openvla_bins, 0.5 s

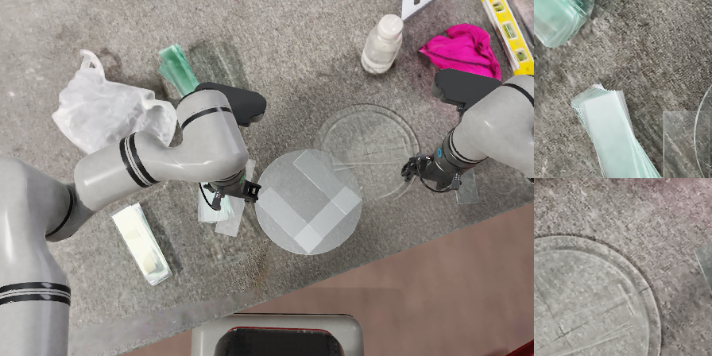R 280 2 851, 3 24 97, 96 26 -9, 51. L -54 28 821, 2 24 97, 97 22 -8, 38. Camera 880, -2 -23 -97

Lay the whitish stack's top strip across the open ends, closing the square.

167 113 131 128 121 98 212 171 113 138 130 138 175 109
